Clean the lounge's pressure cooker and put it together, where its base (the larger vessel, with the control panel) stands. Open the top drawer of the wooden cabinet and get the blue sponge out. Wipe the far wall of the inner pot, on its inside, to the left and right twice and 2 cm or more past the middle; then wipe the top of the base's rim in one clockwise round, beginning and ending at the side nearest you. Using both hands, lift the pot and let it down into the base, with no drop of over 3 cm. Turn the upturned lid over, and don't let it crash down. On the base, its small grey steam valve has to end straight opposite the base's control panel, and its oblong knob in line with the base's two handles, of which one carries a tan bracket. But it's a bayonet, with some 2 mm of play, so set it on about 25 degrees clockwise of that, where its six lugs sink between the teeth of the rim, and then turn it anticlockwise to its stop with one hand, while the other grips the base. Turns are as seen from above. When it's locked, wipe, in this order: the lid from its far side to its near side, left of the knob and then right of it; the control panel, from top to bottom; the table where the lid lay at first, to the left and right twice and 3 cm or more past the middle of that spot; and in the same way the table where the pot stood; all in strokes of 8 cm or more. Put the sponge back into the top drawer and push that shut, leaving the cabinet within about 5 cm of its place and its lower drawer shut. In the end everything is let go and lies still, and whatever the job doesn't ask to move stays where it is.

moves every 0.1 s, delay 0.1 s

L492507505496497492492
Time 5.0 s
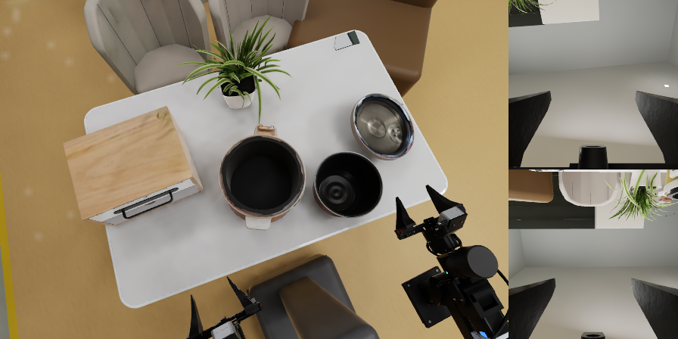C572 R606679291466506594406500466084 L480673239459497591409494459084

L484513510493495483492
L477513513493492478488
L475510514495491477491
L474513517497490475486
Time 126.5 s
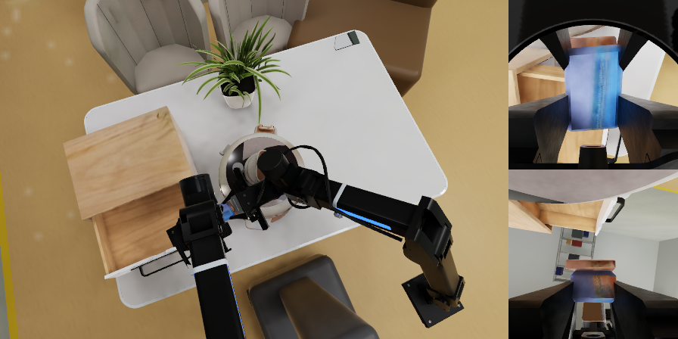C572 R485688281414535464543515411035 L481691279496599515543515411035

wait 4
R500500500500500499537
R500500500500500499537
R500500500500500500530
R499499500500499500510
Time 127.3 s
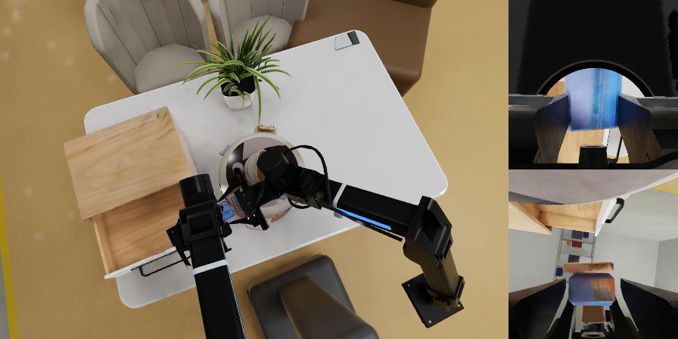C572 R485688281414536464543515411065 L481690279496599516543516411035

hold
hold
hold
hold
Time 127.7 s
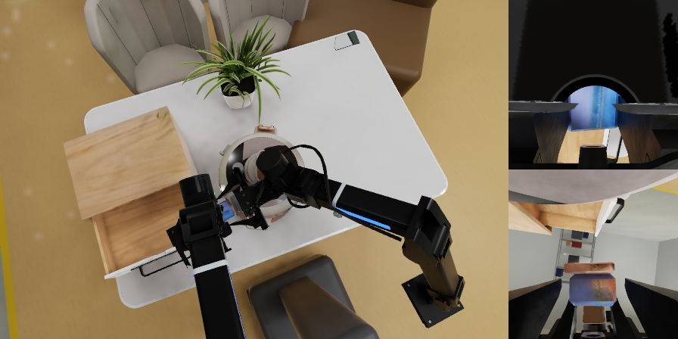C572 R485688282414536464543514411070 L481690279496599516543516411036

hold
R512495505
R525492511
R540486518500506499500 L489507498498501498490
R547482520500510497500 L478513497497501497490
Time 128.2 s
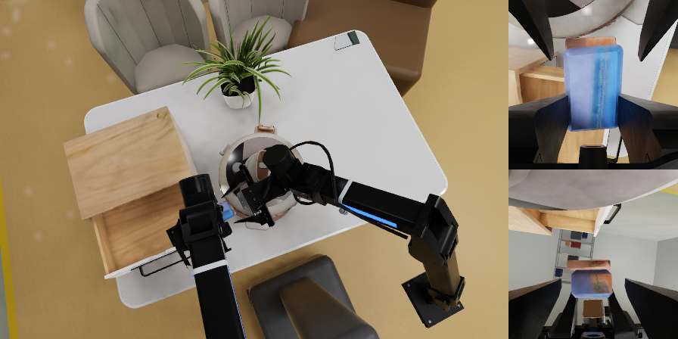C572 R491687284414537464543513411070 L480690280497599516543515411036

R554486518498518494500 L462524495496502495490
R560495516496526491500 L455529496496503493490
R562502513496530491500 L450531495497504493490
R563503513497530492500 L450531494498505493490
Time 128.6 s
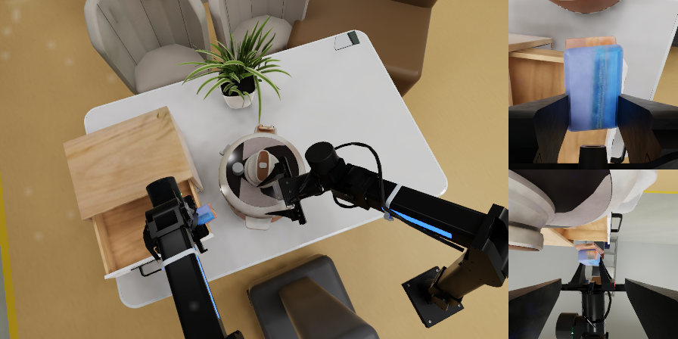C572 R514683289412544484521507403070 L464699278503599511545509411036

R564504512497531494500 L456536496499506493490
R565505512497531496500 L461543498500507492490
R565505511498532498500 L480548502498507493490
R565504511499533500500 L494550504497506494490
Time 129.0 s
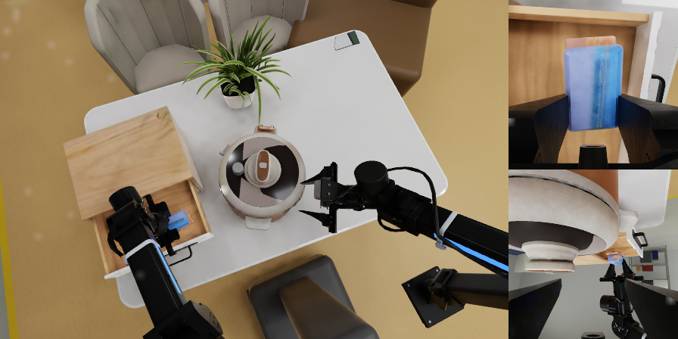C572 R539686290416551515484502401070 L447714277513599509542503409035

R565504510500534502500 L503541504497504496490
R566505511500535503500 L504532504499502498490
R566505510501535505500 L502526502
R566505509503535506500 L501526501
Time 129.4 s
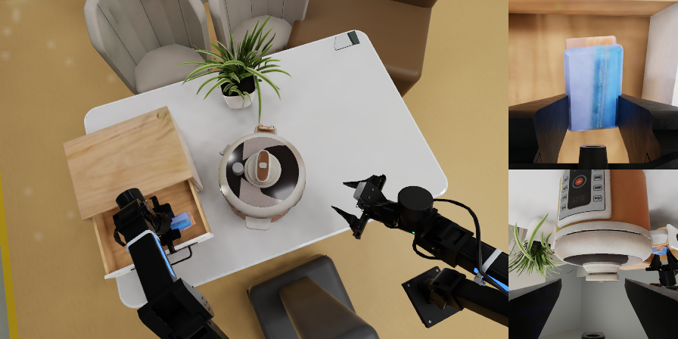C572 R565689292429551548445501417070 L447728278517598505538498408035

R555504508504529506500 L502518501500501500524
R544502507504524506500 L502509501500501500524
R525499505503514504500 L502503501500501500519
R510497504502507502500 L502503499
